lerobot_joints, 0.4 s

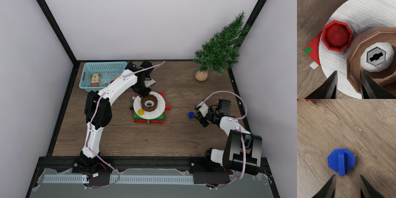R joints -14 73 27 -16 -34 -51, 269 -276 47, 50 45 -74, 70 -72 4, 27. L joints -36 124 115 -74 1 8, 362 43 127, 9 -8 -99, -69 -72 0, 26. Camera -168 -8 952, 52 2 -85, 0 -100 -2
{"right_j1.pos": -14.3, "right_j2.pos": 72.7, "right_j3.pos": 26.7, "right_j4.pos": -16.4, "right_j5.pos": -33.9, "right_j6.pos": -51.3, "right_grip.pos": 29, "left_j1.pos": -35.5, "left_j2.pos": 123.5, "left_j3.pos": 115.0, "left_j4.pos": -73.8, "left_j5.pos": 1.4, "left_j6.pos": 8.4, "left_grip.pos": 28}

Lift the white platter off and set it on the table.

{"right_j1.pos": -16.8, "right_j2.pos": 70.6, "right_j3.pos": 27.6, "right_j4.pos": -23.8, "right_j5.pos": -36.0, "right_j6.pos": -54.3, "right_grip.pos": 30, "left_j1.pos": -35.3, "left_j2.pos": 124.3, "left_j3.pos": 112.4, "left_j4.pos": -70.0, "left_j5.pos": 2.1, "left_j6.pos": 8.8, "left_grip.pos": 30}
